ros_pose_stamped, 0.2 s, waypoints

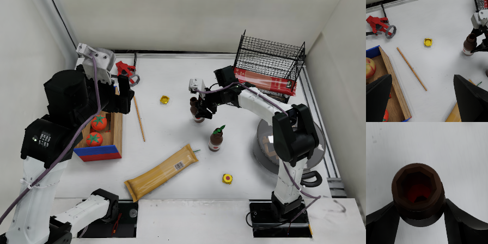R 388 -20 90, 13 77 -62, 99 -15 2, 50. L 254 218 406, 89 -31 -34, -32 -95 1, 74. Camera -155 46 951, 49 -1 -87, 0 -100 1
right_pose: {position: {x: 0.3877, y: -0.0202, z: 0.0897}, orientation: {x: -0.679, y: -0.593, z: -0.335, w: 0.276}}
right_gripper: {position: 0.0501}
left_pose: {position: {x: 0.2540, y: 0.2182, z: 0.4063}, orientation: {x: 0.809, y: -0.133, z: 0.564, w: 0.097}}
left_gripper: {position: 0.0745}

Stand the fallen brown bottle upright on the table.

right_pose: {position: {x: 0.3959, y: 0.0012, z: 0.1088}, orientation: {x: -0.639, y: -0.554, z: -0.409, w: 0.343}}
right_gripper: {position: 0.0080}
left_pose: {position: {x: 0.2540, y: 0.2180, z: 0.4062}, orientation: {x: 0.809, y: -0.132, z: 0.564, w: 0.097}}
left_gripper: {position: 0.0752}
